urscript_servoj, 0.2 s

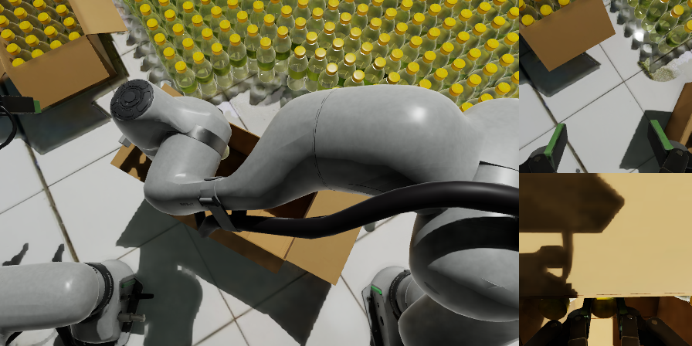R joints 31 20 33 -112 -13 127 10, 285 153 169, -1 0 -100, 89 -45 0, 30. L joints 6 -62 7 -161 1 125 10, 343 445 370, 44 -2 -90, 3 -100 4, 90. Camera 57 -47 925, 28 3 -96, 2 -100 -3
servoj([0.5390, 0.3470, 0.5841, -1.9461, -0.2338, 2.2241, 0.1667]) # right
rq_move(170) # right
servoj([0.0999, -1.0773, 0.1265, -2.8115, 0.0122, 2.1856, 0.1727]) # left
rq_move(2) # left

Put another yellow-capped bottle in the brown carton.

servoj([0.5365, 0.3397, 0.5823, -1.9613, -0.2276, 2.2352, 0.1641]) # right
rq_move(254) # right
